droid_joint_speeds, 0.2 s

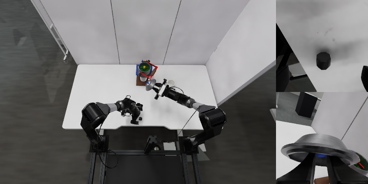R joints 21 95 -40 -50 -55 7, 334 -37 245, 49 87 -6, 82 -44 38, 15. L joints -49 98 -49 -20 35 -108, 178 40 53, -4 -29 -96, 97 -24 3, 99. Camera -151 46 1043, 47 0 -88, 2 -100 1

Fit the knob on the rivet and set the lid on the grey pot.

[0.00, 0.00, 0.00, 0.00, 0.00, 0.00, 1.00, 0.01, 0.00, 0.00, 0.00, 0.01, 0.01, 0.00]
